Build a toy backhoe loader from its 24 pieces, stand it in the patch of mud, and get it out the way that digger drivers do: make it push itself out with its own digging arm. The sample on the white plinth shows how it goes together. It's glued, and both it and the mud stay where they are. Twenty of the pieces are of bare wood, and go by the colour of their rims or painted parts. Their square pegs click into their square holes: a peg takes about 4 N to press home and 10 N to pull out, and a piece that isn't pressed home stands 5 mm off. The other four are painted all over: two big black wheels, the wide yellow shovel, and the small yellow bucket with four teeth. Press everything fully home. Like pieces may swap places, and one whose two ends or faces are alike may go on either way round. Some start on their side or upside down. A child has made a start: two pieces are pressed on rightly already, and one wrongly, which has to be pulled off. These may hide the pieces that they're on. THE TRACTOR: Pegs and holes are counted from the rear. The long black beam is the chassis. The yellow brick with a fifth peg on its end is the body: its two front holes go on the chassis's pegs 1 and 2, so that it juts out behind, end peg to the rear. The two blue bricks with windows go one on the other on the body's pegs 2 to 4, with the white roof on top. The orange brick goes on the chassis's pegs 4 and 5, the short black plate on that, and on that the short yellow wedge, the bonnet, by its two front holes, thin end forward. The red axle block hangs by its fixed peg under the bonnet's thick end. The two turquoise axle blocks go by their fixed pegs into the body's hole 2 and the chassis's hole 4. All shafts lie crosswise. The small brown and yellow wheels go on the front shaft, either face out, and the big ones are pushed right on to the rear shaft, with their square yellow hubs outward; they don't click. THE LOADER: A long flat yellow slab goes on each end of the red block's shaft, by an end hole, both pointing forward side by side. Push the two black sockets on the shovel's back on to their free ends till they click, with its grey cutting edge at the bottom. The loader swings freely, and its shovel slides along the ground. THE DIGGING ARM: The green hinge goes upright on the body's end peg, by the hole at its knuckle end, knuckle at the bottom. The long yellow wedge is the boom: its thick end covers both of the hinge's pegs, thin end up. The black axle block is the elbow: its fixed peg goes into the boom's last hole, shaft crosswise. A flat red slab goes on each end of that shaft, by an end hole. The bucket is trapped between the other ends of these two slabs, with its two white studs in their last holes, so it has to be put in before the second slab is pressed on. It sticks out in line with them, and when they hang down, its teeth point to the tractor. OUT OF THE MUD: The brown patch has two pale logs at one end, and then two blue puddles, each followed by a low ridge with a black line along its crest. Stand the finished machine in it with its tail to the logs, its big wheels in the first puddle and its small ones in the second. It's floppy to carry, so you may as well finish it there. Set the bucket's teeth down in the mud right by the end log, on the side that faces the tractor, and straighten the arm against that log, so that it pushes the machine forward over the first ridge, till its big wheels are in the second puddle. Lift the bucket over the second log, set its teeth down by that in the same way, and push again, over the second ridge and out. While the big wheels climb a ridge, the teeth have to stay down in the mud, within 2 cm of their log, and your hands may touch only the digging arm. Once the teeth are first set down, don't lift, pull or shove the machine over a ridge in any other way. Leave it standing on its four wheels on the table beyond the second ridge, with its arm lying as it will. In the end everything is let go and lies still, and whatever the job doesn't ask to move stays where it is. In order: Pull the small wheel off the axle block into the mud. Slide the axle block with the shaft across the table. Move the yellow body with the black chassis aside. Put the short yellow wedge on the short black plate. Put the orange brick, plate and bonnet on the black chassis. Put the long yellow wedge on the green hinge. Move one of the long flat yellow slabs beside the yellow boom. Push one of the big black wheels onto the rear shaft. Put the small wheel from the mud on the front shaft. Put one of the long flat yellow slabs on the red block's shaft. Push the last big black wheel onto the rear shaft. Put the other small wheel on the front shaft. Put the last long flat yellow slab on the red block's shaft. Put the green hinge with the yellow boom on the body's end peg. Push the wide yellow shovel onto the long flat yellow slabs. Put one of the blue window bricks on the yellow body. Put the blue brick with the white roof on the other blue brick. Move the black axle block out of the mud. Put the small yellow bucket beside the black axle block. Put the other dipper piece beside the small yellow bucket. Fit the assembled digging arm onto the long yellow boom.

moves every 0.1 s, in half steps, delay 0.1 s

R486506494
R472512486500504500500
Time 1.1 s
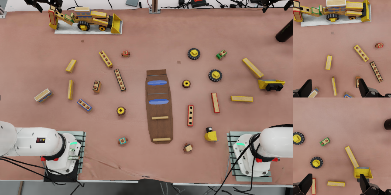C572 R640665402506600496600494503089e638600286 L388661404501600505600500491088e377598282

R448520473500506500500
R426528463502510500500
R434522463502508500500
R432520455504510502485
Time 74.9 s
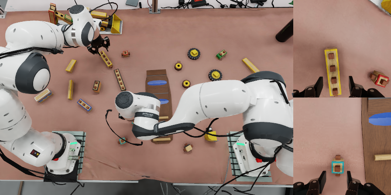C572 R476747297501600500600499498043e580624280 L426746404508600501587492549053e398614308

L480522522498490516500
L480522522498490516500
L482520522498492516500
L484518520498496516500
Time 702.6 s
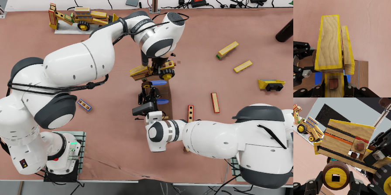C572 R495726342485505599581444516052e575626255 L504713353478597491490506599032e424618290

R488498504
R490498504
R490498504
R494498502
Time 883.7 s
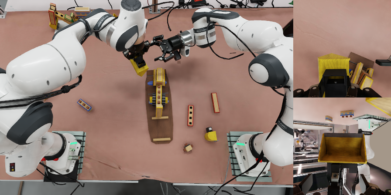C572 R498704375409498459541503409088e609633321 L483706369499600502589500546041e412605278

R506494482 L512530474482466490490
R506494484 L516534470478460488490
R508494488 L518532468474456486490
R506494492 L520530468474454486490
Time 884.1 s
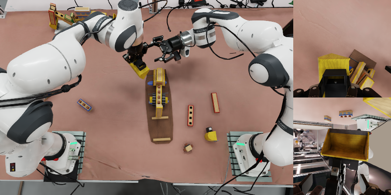C572 R498704374409498458542502409088e609633321 L483709365502600495580501560041e412605278

R506492494 L522526470474452488490
R506494498 L522524470474452490490
R504496500 L524520470474452490490
L526518470474452490490
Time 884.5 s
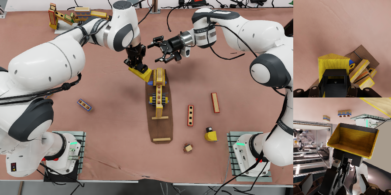C572 R499703373410498457542503409088e610632320 L484712360510598484563507577041e412606279

R502502504 L526516472472452492490
R500504504 L528512472472452492490
R504502500496500496500 L528510474472454492490
R508500496490500494500 L530508474472454492490
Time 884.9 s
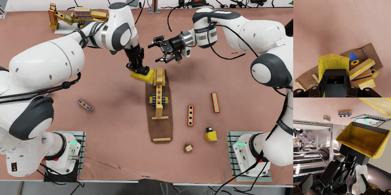C572 R499703373409498458542503409088e610631320 L486714356517595474544516589041e411606280

R516498490480502488500 L530506474470454492490
R524492484472502484500 L530504476470454494490
R532488478464502478474 L530500478468454494490
R540486474458504474474 L530498478468454494490
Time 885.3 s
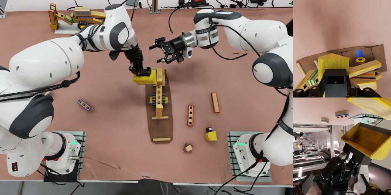C572 R502704372409498458542494409088e611629319 L488714351526591466523528593041e411606281

R546484472454506470475 L532496480468454494490
R548486470452506470491 L532494480468454496490
R550488469450508468500 L532490480466454496490
R550490469450508468500 L532486482466456496490
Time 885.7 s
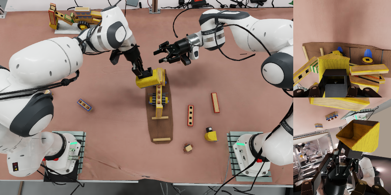C572 R508702367409500459539470413062e614623315 L491713348534585459502543590041e411606281

R546494470454508470500 L532484484468458496490
R540494474458508474500 L528484488470462494490
R530494482468508480500 L526486492478472494490
R520496486472508482500 L522486492480476494490
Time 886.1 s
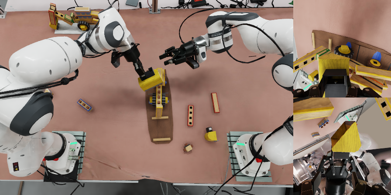C572 R515701362408503461532448421062e618617310 L493712345542579455484555582041e410606282

R512496488476506484500 L522484494482478494490
R506496494482506488500 L522486496486482494490
R498496498486504490500 L520488498488484492490
R490498502490504492500 L518488498490488492490
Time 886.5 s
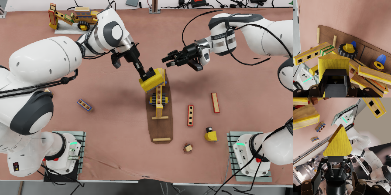C572 R517701359408504462528439426062e619614307 L494711345545576453478560577041e410606282

R482498502492504492500 L516488498490488492490
R478498502492504494500 L516488498492490492490
R474496502494504494500 L516488498492490492490
R478494506494504496500 L516488498494492492490
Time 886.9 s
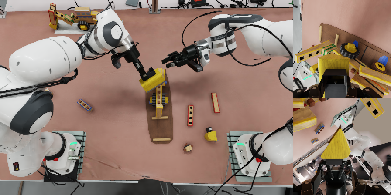C572 R517701357408505461527437427062e619614307 L495711344546575453475562574041e410606282

R482494510494506496500 L516488500494492492490
R486494514494506496500 L516488500496492492490
R488494516494506496500 L514488500496494492490
R488492516496506496500 L510492500496496494490
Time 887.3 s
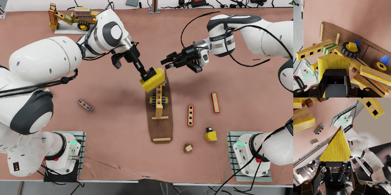C572 R516701356408505461527436428062e619614306 L496710344548574452474564572041e410606282

R488492516496506496500 L506494500
R488492514496506498500 L502496500
R490492512
R494496510
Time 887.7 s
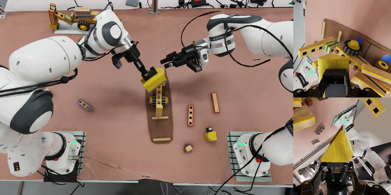C572 R515701357408507462525435428062e618613306 L497709344550572452474565571041e410606283

R498500506
R500500506
hold
hold
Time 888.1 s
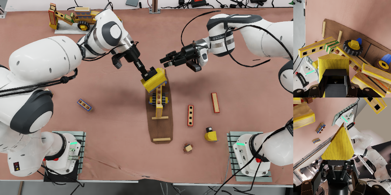C572 R514700358407506463524434428062e618613305 L497709344550572452474566571041e410606283

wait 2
R492504496
R484506494
R484506494
R480508494500498502500
R478510494
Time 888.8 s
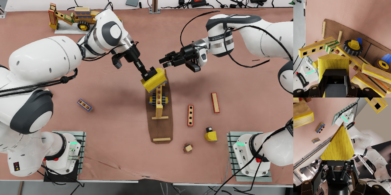C572 R513700357407506463524434428062e617613305 L497709344550572452474566571041e410606283

R476512494
R472516494500498504500
R474516496
R472516496
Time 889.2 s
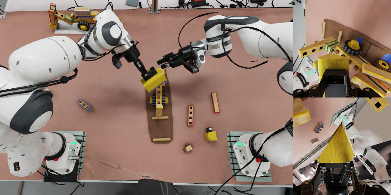C572 R510700355407505463525434429062e616613305 L497709344550572452474565571041e410606283

R472516498
R470514498
R468514496
R470514496
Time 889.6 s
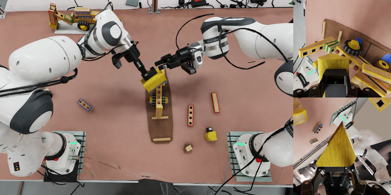C572 R508701354407505462525433430062e615614306 L497709344550572452474565571041e410606283

R472512496
R472512498
R474512498502500504500
R476512498
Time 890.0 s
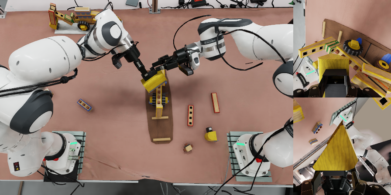C572 R504701353407505462525433430062e614615306 L497709344550572452474565571041e410606283

R478512498
R478512500
R480512500
R482510502
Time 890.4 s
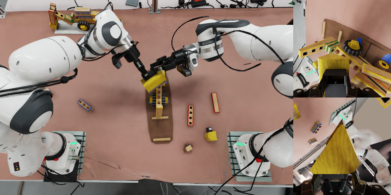C572 R501701352407504462525433430062e613615306 L497709344550572452474565571041e410606283

R486510502
R488510504
R490510504
R492510504
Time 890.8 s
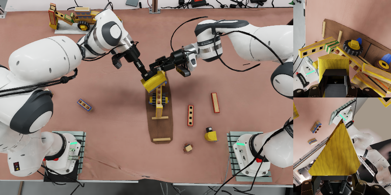C572 R500701351407504462525433430062e613615306 L497709344550572452474565571041e410606283

R492510504
R492510504
R492510504
R496508504
R500504504
R502500504
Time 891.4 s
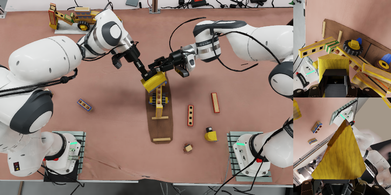C572 R499703351408504462526434429062e612616307 L497709344550572452474565571041e410606283

R504496504
R504494502
R504496498
R502496496
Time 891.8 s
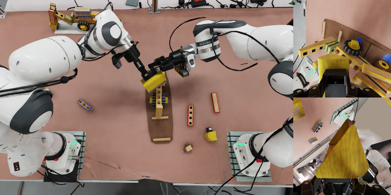C572 R499703352407504463526435429062e612617307 L497709344550572452474565571041e410606283

R502498496
R502498496
R502498496
R502498496
R502498496
R502498496
R502498496
R502498496
R502498496
R502498496
R502498496
R504496494
R506496494
R506496494500498500460
R504498496500500500460
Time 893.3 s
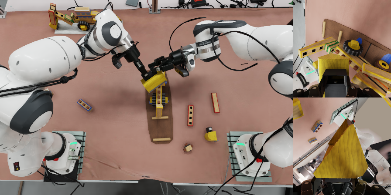C572 R499703352407503462526435429062e612617307 L497709344550572452474565571041e410606283

R504498496500500500460
R504500498500500500460
R504500498500500500460
R504500498500500500460
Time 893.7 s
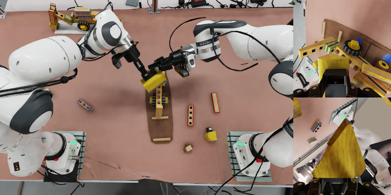C572 R499702352407503462527435429041e612617307 L497709344550572452474565571041e410606283

R504500498500500500460
R504500498
R504500498
R504500498
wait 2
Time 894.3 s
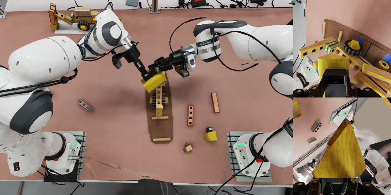C572 R499702351407503462527434429041e612616307 L497709344550572452475565571041e410606283

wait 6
L498498504500498500514
L496496506500498500512
L496496506500498500512
L496496504500498500508
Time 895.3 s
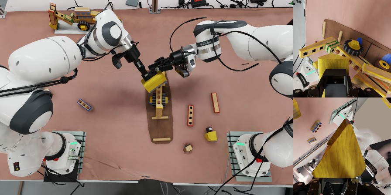C572 R500703351407503462527434429041e612616307 L497709344550572452474565571049e410606283

R496498502 L496490504
R492494504 L494484502
R492494502 L482468512
R492496502 L472454520
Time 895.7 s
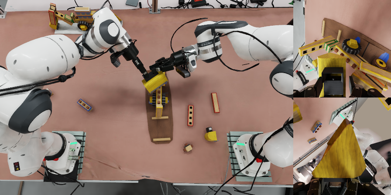C572 R501703351407503463527434429041e613616307 L495708346551572453474565571053e409605283

R492498502 L466446528
R492500502 L464442530
R494486504502498500490 L478460520
R498470504 L492478508500504506500
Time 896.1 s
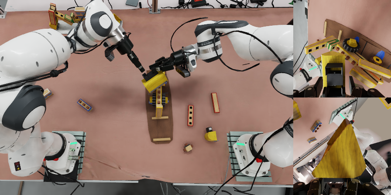C572 R500702351407503462527435429041e613616306 L490700351553570453475566571053e405604284

R516460512514498502490 L502494498500502508500
R536452518524498506490 L508504494500502508500
R558452529536498510490 L508506494500502508500
R576456535544496512490 L508506494500502508500
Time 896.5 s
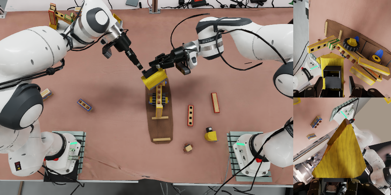C572 R500697353407503463528439426041e614614305 L488698352554570453476566571053e403603284

R580468539550496514490 L508504494500502508500
R576476537552496515490 L508502498
R564484535552496517490 L506504500
R554488535552494517490 L502504504
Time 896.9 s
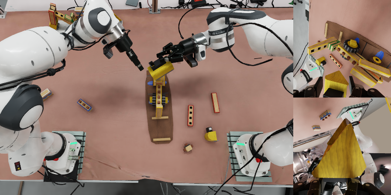C572 R511690360407504463533464413041e619611303 L489698351551572452475565571053e404603283

R546492536552494515490 L500506504
R542496538552494515490 L498508504
R538498540554494515490 L500508504
R536500542554492517490 L500506504
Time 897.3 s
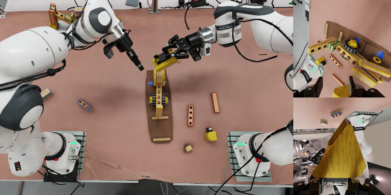C572 R517687365407506464536488407041e621611303 L489698351551572452474565571053e404603283

R534504544554492517490 L492506506502506500500
R530508546552492517490 L486506506504510500500
R526514548552492517490 L472510508508520498500
R523518550552492517490 L462514510512530498500
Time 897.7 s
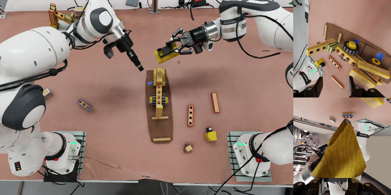C572 R522685372407508464536521409041e622611305 L488699351548573452475565572053e405604284

R519522550552492517490 L454520512516540496535
R517524552552492517490 L452524514520546496535
R515526552552492517490 L462528514520550494534
R515526552552492517490 L472528512520554494521
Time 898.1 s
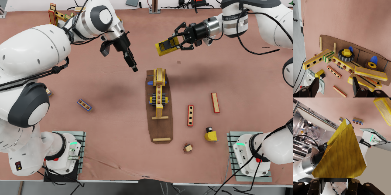C572 R524685378407509465535544417041e622613307 L482701352540576449486560579066e406605285

R513528552552492517490 L482530512520554492509
R511530552554492517490 L490530512520556492500
R507532550554492515490 L496530512520556490500
R505534550552492515490 L500528512518556488500
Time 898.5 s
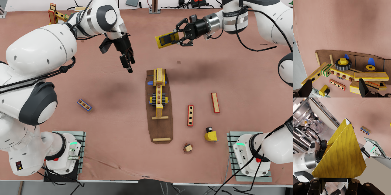C572 R525686385406510467530570435041e622617311 L478706353527581448511551586088e411608287

R501536552552492515490 L504528512518554486500
R499538554554492517490 L508526512518554486500
R497542554554492517490 L512526512516554484500
R495544554554492515490 L516526512516556484500
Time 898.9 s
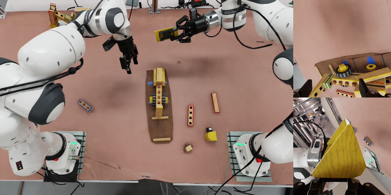C572 R525688391406510468525585454041e622620315 L478710354518585450533543584088e414610289

R491546556554494515490 L522528514516556482500
R489548556554494515490 L526530516516556480500
R483552558554494517490 L532530518516554480500
R479554560554496517490 L536530518516554478500
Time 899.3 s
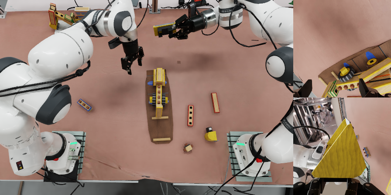C572 R524692398406510469516597483041e620626320 L481714354509587452560534573088e418613290

R469560562554496517490 L542530518514554478500
R461564562552496517490 L546528518512554478500
R453566560550496516490 L550528518512554476500
R447568559548498516490 L554530521512556476500
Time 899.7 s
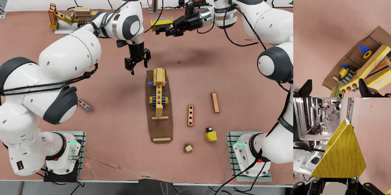C572 R521697403405511469509599507041e619632324 L486718354505589454577525558088e421616291

R449570553542498514490 L562530521510556476500
R454568548534500512490 L570528519508556476500
R466560538524500508490 L576526519506550478500
R476550530514502506490 L572522519506544480500
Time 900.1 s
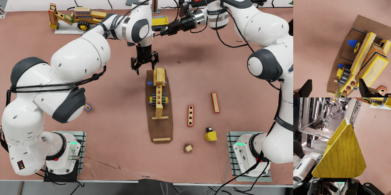C572 R514705409405511470502596529041e616643330 L495723355503590457593514534088e426622294

R484540524510502504490 L562518519504536482500
R490532520506502504490 L550510516502530486500
R492528518504502504490 L542504512500524488500
R492524516 L534500510500520488500
